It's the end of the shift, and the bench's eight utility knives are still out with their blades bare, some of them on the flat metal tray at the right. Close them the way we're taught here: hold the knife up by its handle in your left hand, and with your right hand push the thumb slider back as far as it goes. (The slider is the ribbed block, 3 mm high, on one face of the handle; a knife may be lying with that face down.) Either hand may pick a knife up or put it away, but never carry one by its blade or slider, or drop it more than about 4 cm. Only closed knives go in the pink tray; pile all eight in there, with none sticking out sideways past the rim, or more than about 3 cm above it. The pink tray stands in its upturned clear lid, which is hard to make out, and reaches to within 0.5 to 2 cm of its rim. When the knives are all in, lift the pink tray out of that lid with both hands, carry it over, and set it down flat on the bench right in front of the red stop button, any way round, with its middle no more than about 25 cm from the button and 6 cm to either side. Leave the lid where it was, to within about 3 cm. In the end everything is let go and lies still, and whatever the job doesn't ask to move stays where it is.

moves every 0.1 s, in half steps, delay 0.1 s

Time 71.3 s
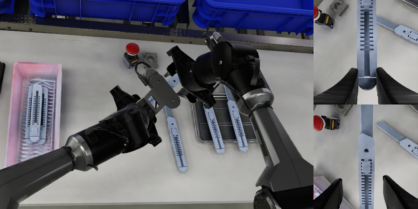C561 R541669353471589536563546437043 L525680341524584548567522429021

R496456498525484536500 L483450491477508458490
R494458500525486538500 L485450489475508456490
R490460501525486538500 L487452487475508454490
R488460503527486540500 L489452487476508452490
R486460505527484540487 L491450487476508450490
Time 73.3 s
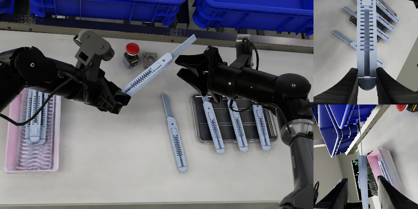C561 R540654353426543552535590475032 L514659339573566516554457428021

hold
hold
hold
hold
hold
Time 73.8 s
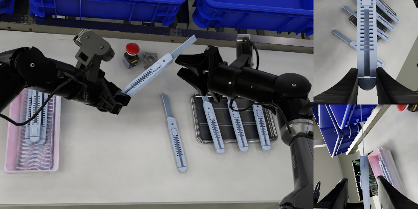C561 R540653353426543552535590475032 L514659339573566515554457428021

hold
R488520519502498498500
R479540538
R481540537504500496500
R475536542504502494500
R464530547506502494500
R479522533504502496500
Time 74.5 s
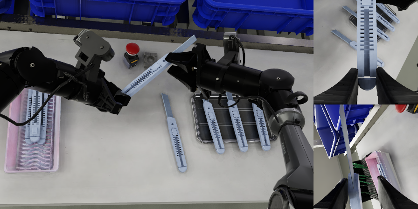C561 R535661360426544551535590474032 L514659338573566515554457428021

R499514510
R515508491
R523510484504500496500
R519504485
R513496489504500494500 L498494506
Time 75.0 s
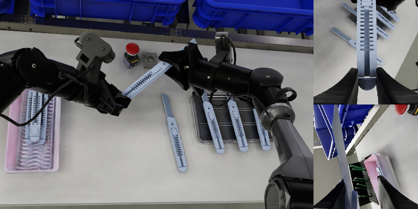C561 R534664361425543551535590475032 L514660338573567514553456428021

R494498477504502494500 L495494508
R475500462 L497494508
R460504449 L498494506
R450508444 L500494506
R448510444 L500494504
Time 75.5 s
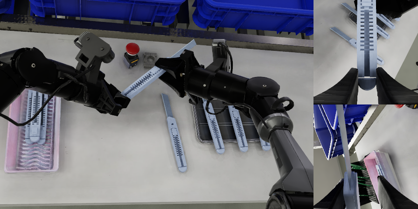C561 R530664355427543553535590474032 L514660338573567514554456428021

R448510444 L502494502
R446510442502496496500 L502494502
R446512440502494496500 L502494500
R446512440502494496500 L502494500
R447514438502494496500 L502496500
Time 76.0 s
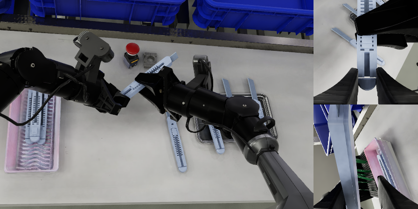C561 R519666345427543554534590474032 L514660338573567515554457428021

R463510455502494494500 L502496500
R480508470502494494500
R492506479502490494500
R493506481502490494500
R493504481502490494500
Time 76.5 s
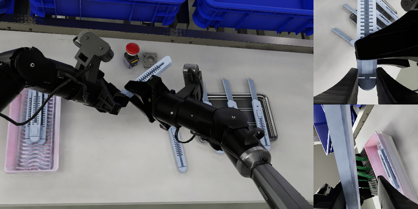C561 R516666342429543555533590473032 L513660338573567515554457428021

R495504482502488496500
R495492482502490496500
R493480483502488494500
R504470468502488494500
R516462453502488494500
R529468458504488496500 L500508498
R546480475502492494500 L498510496
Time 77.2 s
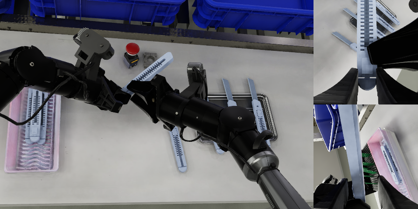C561 R517660339427542553533591474032 L514658339574565517554457428021

R563498491501492486500 L481524492498492506490
R571508493500490480500 L464536493499484510490
R561526493498484470500 L444550494501474516490
R547544490497480462500 L432554497503468518490
R537558491493478455500 L426558498502464520490
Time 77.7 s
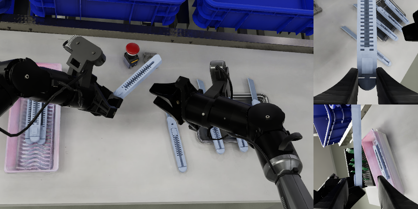C561 R529659338427548549543587477032 L509663338569568523563460433021

R537568493492478453500 L424560500504462520490
R540568497492478451506 L424560502504462520490
R540568497494478451506 L423560504506464523490
R540566497494478451505 L423560504506464523490
R540568495496478452500 L421560506508466523490
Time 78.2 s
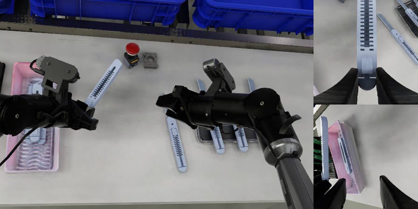C561 R535670336439572534571568483037 L493674337550576541584470454021

R542566497496478452500 L421560506508466523490
R544566499496478450500 L423558506510466523490
R546564500498478450505 L427556506510468523490
R546564502498478450505 L429554507510472523490
R548562502498478450505 L435550507508476523490
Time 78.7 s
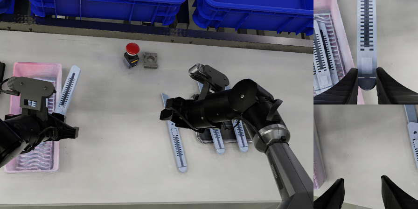C561 R541681334457588521589545493042 L478685336527580553596481480021

R548560504500478450500 L441546506508480523490
R548554506502478452500 L448542504506484523490
R545550510503480456500 L448544502504486524490
R539534515507486466500 L458538503502494522490
R535528517508486471500 L458540503500494524490
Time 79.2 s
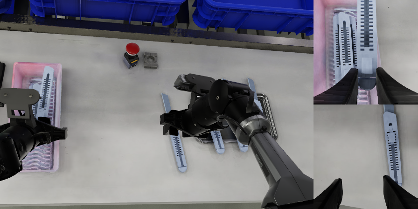C561 R545691332477597510597522504044 L470689337515579559599485495021

R535526517508486471500 L458538503500496526490
R533522517508488473500 L458536501500496524490
R533520519510488475505 L458536501500498526490
R531518518510488477505 L460534501500498526490
R531520518510488477500 L458534503500498526490
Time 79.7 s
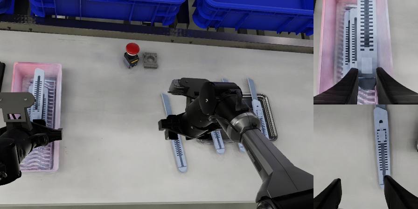C561 R547694331486599508599514509047 L467692336510579560599486501021

R529516518510490481500 L462530503500500526490
R529516516510490479500 L460530503500500526490
R529518516510488479500 L458530503500498526490
R531516516510488479500 L458528501500498526490
R529514514509490483500 L462526501500502526490
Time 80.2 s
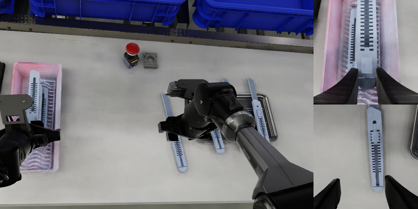C561 R549696332492599508599507512048 L466694336507579560599488505021

R525510514509492485500 L466522503500504526490
R523508514509492487500 L468520504500504526490
R523506514509492487500 L470520504500504524490
R523506516509492487500 L470520504500504524490
R519506514507492488500 L474514504502506520490
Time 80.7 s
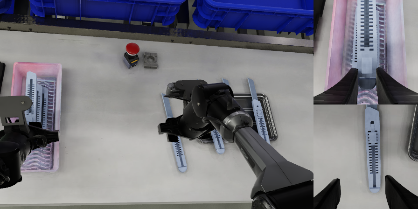C561 R549697332495599508599504514048 L464695336504580560599491506021

R515504509505494492500 L482506505503506514490
R510502505502496496500 L490500505503504510490
R504500502 L494500504
L496500502
hold
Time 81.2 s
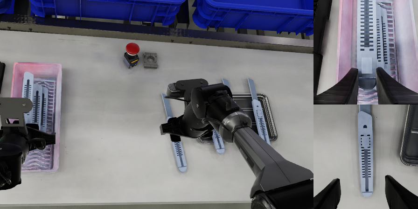C561 R551698333498599511599500516048 L462697337499580560600499503021

hold
hold
R501512508 L500518498
R501528518 L498536498
R502544528502502500496 L498550498500498500490
R501552536 L502554498
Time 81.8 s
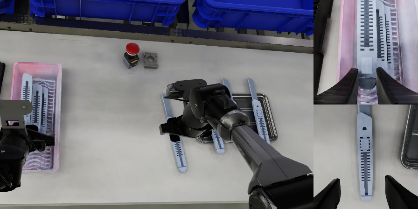C561 R551701335498599510599500517048 L461700336498579561600500504021

R501556538502502500494 L504536500
R501558536 L502516500
R500560528
R498560520
R499538512
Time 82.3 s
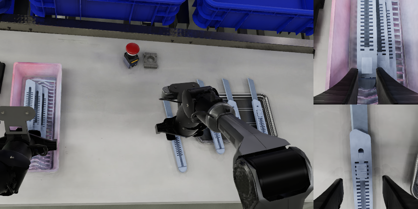C561 R551716341499600510599500516042 L462706336499580561600499503021

R500516506
R500500504 L496500500500498500514
L496500500500498500511
L498500500500498500509
hold
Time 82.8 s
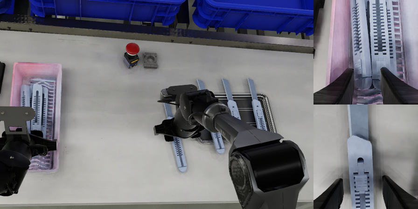C561 R551718341499599510599500516042 L462706336499580560600499503031

hold
hold
L508472501500502502500
L516444499500506502500
L544438503502516506500
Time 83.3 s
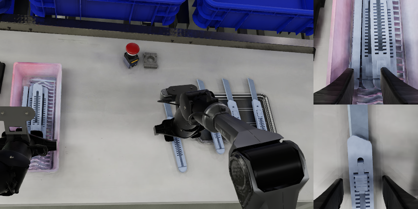C561 R551718341499599510599500516042 L462704336498580560600500503031

L568444505504522506500
L584458506503528508505
L590462507503530508505
R500500502502500500460 L592466507503530508505
R500500502502500500460 L592468505503530508500
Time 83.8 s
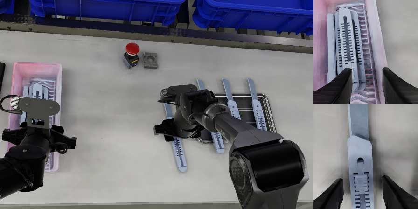C561 R552718341499599511599499516035 L475696336502579561599505489035

R500500498500500500472 L592468505503532508500
R500500496500500500478 L594466505503532508500
R500470498502510504478 L594466505504532506505
R500440496502520506478 L592466505506532506505
R500438498502520506490 L570472503504524502500
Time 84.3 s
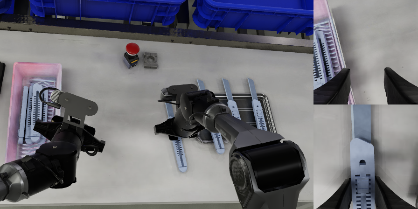C561 R552716342498599513599500514023 L493691337508579561595513470041

R496424502503530510490 L572468506506524502500
R491412509505536512490 L580464506506528502500
R491426511505532512490 L570468505506524500500
R485434519505536514490 L574464504506526500500
R480444527503540514490 L580460504506528500500
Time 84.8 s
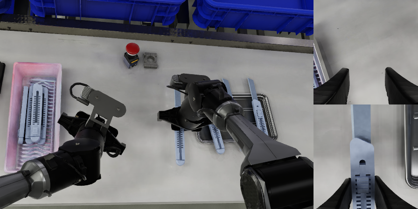C561 R551704343495599515600505496023 L504688336511579560589518459041

R475442534505546516490 L586456507506530500506
R473440538507548519490 L586456505508530501506
R469444538507548519490 L578458504508526499500
R467446538505548518490 L574458504508526499500
R467448538505548518490 L566456505506522496500
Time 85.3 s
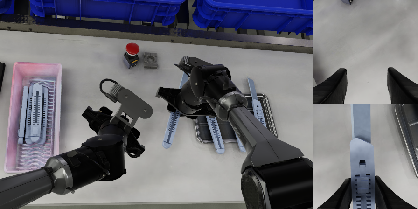C561 R547695351492597522592516465023 L517686336514580558582524447046

R469450534505544518490 L560456505506520494500
R474458526505534514490 L548458504509518493500
R478462522505528512490 L544460505509516491500
R481464519503524510490 L542460505509514491500
R483466519503520510490 L540460505509514491500
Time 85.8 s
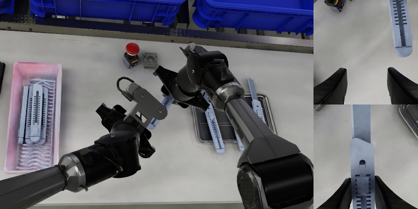C561 R543691356490596526581523446023 L521685336515581556578526443046

R483466517503518508490 L538460505509512489500
R485468515506516506490 L536460505509512489500
R487470511504512506490 L534460505509512489500
R491474507504506504490 L538458505509512489500
R494476506 L542456505509514489500
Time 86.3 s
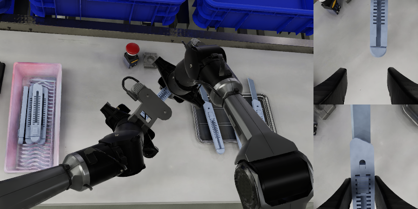C561 R540689358489596527574526438023 L523685336515581556576526441046

R496478504 L542456505509514489500
R496478504 L538456505509512489500
R496478504 L532458504509510489500
R496480504 L530460504509510487500
R496484502 L528460504509510487500
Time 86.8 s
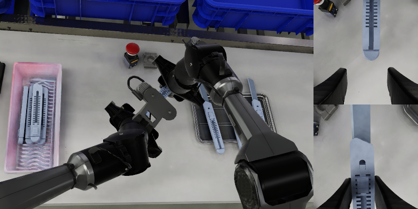C561 R540687358489595528574527438023 L525684336515582555575527439046

R498488502 L530460506509510487500
R498492500 L526462504509510487500
R498494500 L520466504507508488500
L512476503507504492500
L504488502
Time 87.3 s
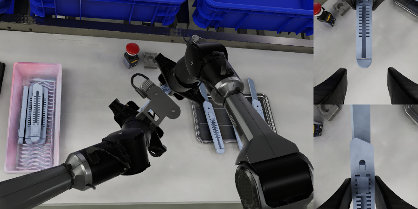C561 R540686359489595529573528438023 L528680336522579557574525437046

hold
hold
hold
hold
hold
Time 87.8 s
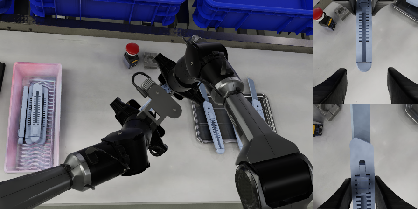C561 R540686359489595529573528438023 L529679337523578558574525437046

L503514512496500504500
L506526525494498504500
L507536537494498506494
L503548540491496509494
L498538528491496507500
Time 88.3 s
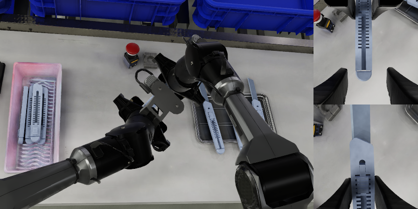C561 R540686359489595529573528438023 L530682340522579557573525437043

L495522514494498506500
L496508506
L496504504
L496504504
L494506502
